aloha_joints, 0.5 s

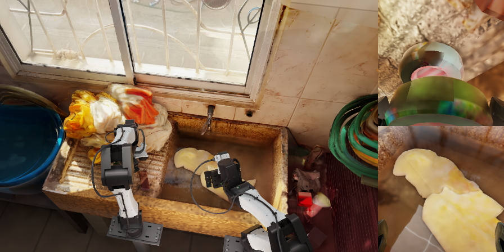R joints 35 62 27 -7 8 7, 267 -67 276, 68 32 -66, 42 -91 0, 97. L joints 14 97 60 -61 -19 58, 236 341 228, -19 29 -94, -72 -69 -6, 86. Camera -338 -43 1414, 58 10 -81, 16 -99 0
[0.239, 1.697, 1.055, -1.059, -0.328, 1.009, 0.87, 0.619, 1.084, 0.477, -0.121, 0.132, 0.121, 0.99]

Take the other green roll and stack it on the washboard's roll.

[0.281, 1.700, 1.025, -1.004, -0.360, 1.129, 0.67, 0.619, 1.086, 0.477, -0.121, 0.135, 0.117, 1.00]
